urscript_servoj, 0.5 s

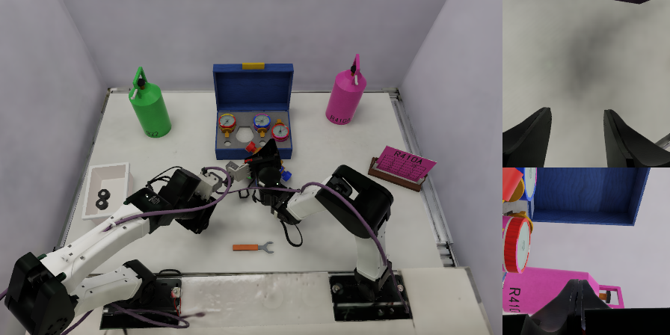R joints 49 113 46 63 41 -95, 400 -53 142, 99 14 -7, 5 13 99, 0. L joints -39 61 41 -42 4 -2, 176 151 91, 34 -37 -86, -62 -78 9, 35. Camera -173 20 939, 52 -1 -85, -2 -100 0
servoj([0.8521, 1.9711, 0.8068, 1.0972, 0.7212, -1.6572]) # right
rq_move(255) # right
servoj([-0.6847, 1.0624, 0.7227, -0.7247, 0.0697, -0.0336]) # left
rq_move(159) # left

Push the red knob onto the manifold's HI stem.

servoj([-0.6841, 1.0419, 0.7467, -0.6559, 0.0722, -0.0396]) # left
rq_move(161) # left
